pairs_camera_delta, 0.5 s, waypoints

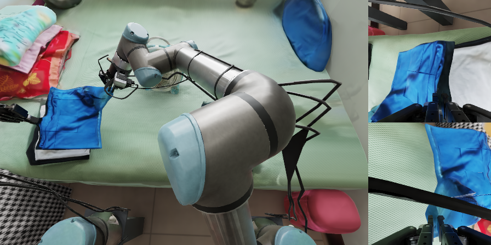R -320 -148 757, -56 42 71, -82 -22 -52, 10. L -605 -9 692, 57 35 75, -82 32 48, 9. Camera 799, 0 -47 -88

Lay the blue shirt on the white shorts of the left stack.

R: position x=-131 y=+24 z=+52 rotation rx=+0.0 ry=-2.1 rz=-3.9 grip=-10 | L: position x=-120 y=+42 z=+37 rotation rx=+0.0 ry=-2.0 rz=-3.8 grip=-9
